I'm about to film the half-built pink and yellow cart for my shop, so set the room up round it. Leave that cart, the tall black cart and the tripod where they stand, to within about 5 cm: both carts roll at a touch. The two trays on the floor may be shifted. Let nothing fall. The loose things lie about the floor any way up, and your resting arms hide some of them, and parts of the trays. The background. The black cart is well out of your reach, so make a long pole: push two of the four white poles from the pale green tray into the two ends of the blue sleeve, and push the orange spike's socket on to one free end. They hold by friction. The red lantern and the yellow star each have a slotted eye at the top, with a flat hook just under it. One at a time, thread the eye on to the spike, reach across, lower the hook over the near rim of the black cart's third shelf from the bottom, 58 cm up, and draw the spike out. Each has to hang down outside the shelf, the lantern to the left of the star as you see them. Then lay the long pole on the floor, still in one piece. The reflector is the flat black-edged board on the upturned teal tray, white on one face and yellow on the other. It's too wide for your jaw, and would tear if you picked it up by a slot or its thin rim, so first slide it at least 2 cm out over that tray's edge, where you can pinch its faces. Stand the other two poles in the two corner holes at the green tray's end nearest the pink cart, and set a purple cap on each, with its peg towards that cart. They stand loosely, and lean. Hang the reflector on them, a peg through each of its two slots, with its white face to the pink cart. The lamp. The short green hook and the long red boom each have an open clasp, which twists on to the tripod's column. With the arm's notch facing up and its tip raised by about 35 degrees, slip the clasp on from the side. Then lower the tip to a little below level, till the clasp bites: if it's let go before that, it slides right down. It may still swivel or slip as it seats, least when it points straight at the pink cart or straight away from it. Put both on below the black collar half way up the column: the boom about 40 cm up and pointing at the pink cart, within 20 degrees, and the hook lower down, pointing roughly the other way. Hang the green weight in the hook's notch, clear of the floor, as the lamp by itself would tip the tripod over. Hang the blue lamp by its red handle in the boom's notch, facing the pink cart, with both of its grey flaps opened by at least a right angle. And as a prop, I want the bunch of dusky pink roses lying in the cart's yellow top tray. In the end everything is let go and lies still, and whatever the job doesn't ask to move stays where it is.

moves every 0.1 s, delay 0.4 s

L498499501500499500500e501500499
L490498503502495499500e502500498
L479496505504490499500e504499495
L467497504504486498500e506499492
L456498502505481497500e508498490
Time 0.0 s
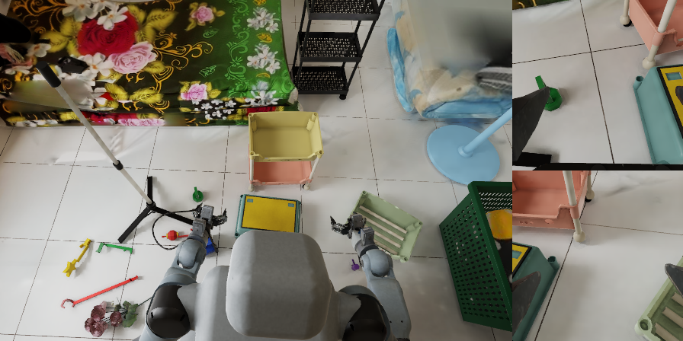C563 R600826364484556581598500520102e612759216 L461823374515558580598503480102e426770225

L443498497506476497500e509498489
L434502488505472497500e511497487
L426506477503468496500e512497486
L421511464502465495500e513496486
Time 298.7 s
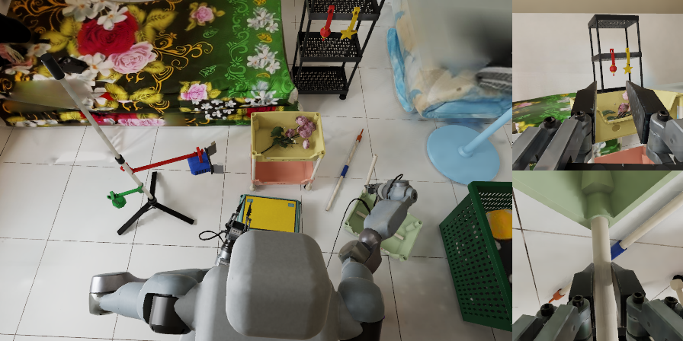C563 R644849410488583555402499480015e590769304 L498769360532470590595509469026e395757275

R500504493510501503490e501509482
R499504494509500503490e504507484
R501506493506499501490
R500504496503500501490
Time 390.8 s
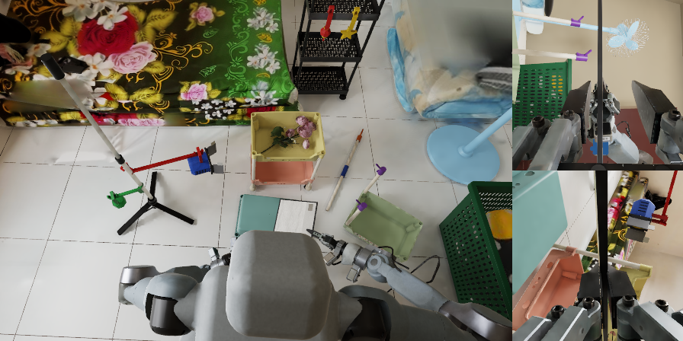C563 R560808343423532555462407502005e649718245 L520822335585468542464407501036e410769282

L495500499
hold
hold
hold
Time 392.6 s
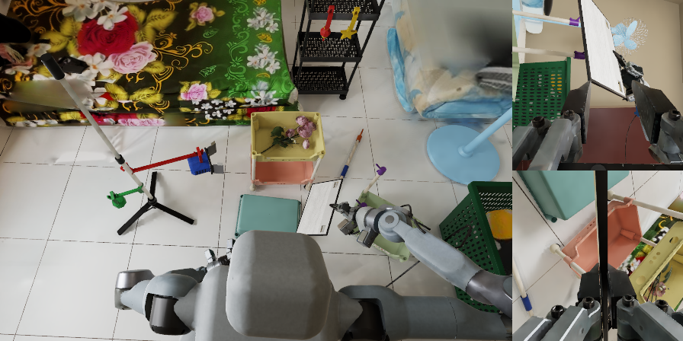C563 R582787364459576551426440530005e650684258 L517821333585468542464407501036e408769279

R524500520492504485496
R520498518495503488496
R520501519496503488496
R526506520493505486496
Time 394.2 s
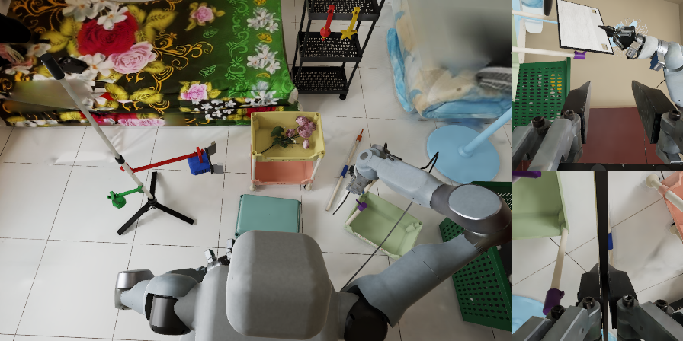C563 R613789391517595528416499555005e628662304 L517821333585468542464407501036e408769279

R512505503
R511504502
R511504502
R511505502
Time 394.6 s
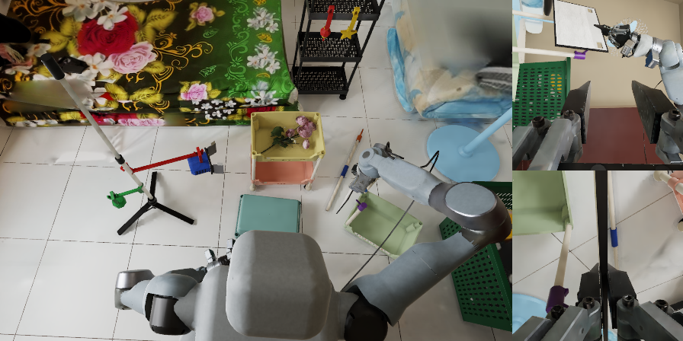C563 R617792392517595528416499555005e628663306 L517821333585468542464407501036e408769279

R510505502
R508503501
R506501501
R505501501
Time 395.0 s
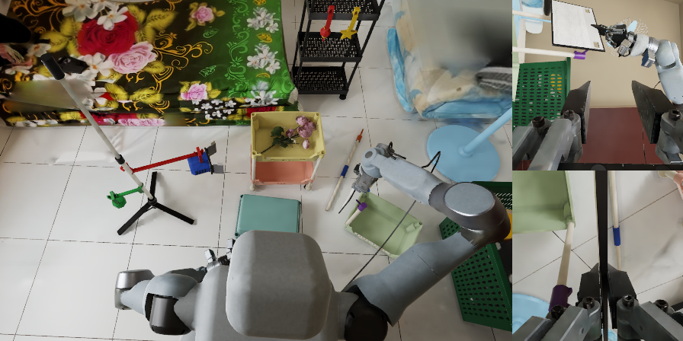C563 R619793393517594528416499555005e629665306 L517821333585468542464407501036e408769279

R504500500
R503500500
R503500500
R503500500
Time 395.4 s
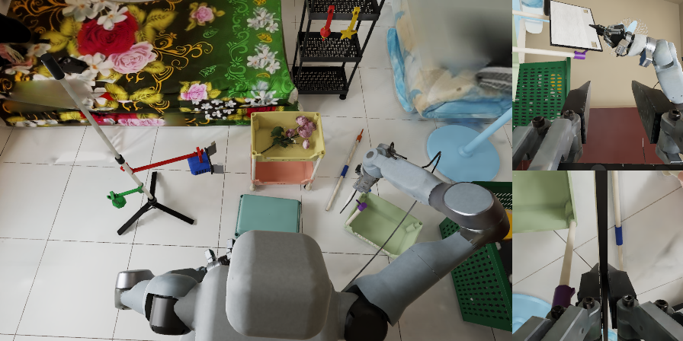C563 R620794394517595528416499555005e629665306 L517821333585468542464407501036e408769279

R503500500
R503500500
R503500500
R502500500
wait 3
R503502498
R505503497
R504504496
R503504497500500499496
R504504497
R503503497
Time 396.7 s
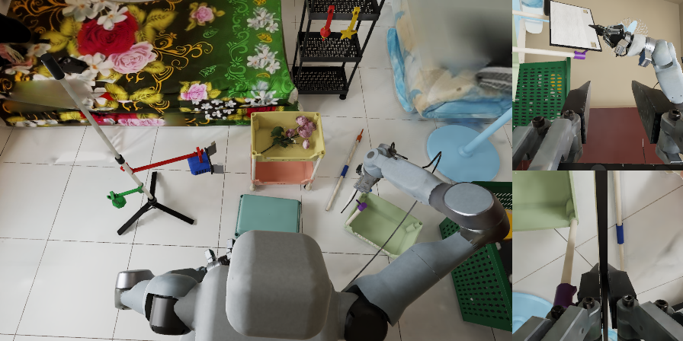C563 R622794393518594528417500555005e629665306 L517821333585468542464407501036e408769279

R503503496
R503503496
R503502497
R504502498
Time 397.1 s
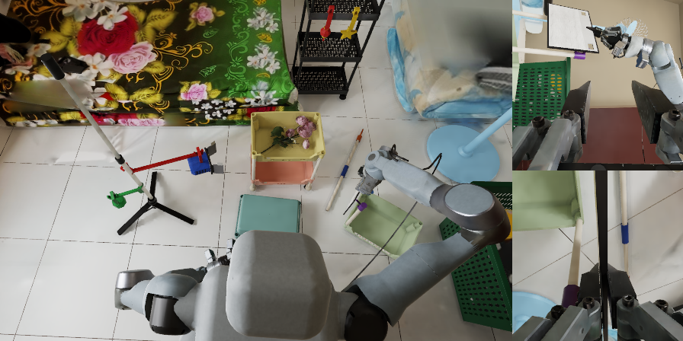C563 R624796392519594528417501555005e630666305 L517821333585468542464407501036e408769279

R504502497
R503502497
R503502497
R503502498
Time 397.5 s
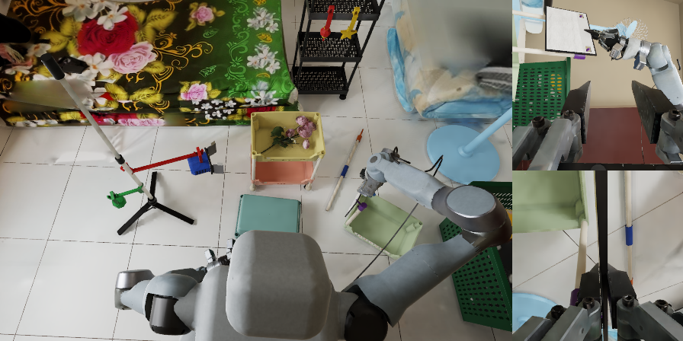C563 R626797391519594527417501555005e631666304 L517821333585468542464407501036e408769279

R503502498
R502503499
R501504499
R501505499
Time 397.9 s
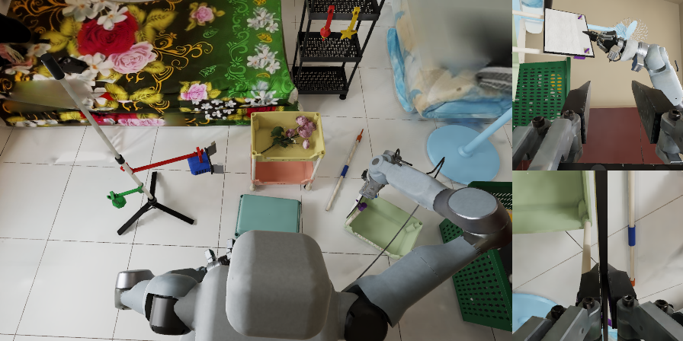C563 R628798389519594527417501555005e632667303 L517821333585468542464407501036e408769279

R501503499
hold
hold
hold
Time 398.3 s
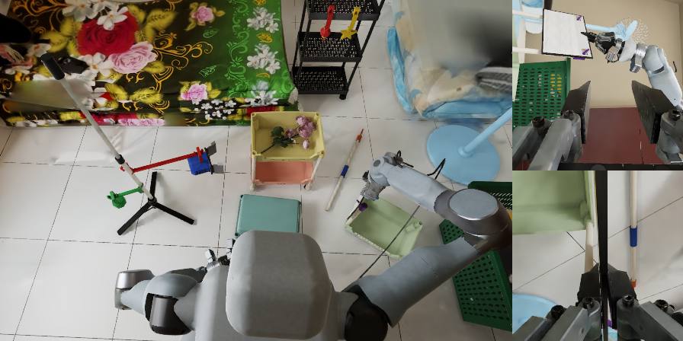C563 R629800389519594527416501555005e632668303 L517821333585468542464407501036e408769279

R499500501500500500540
R499500500500500500540
R500500500500500500534
R499500500500500500514
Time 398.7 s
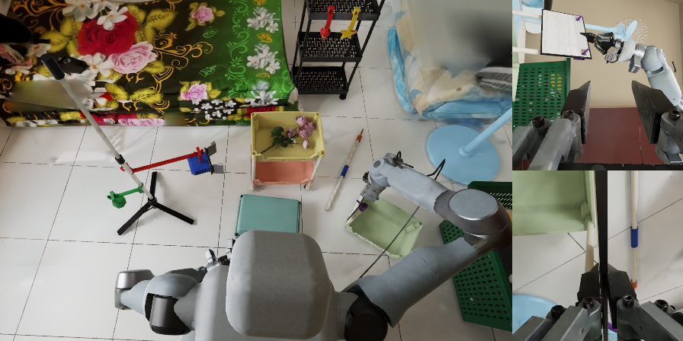C563 R629800388519594527417501555005e632668303 L517821333585468542464407501036e408769279

hold
hold
hold
hold
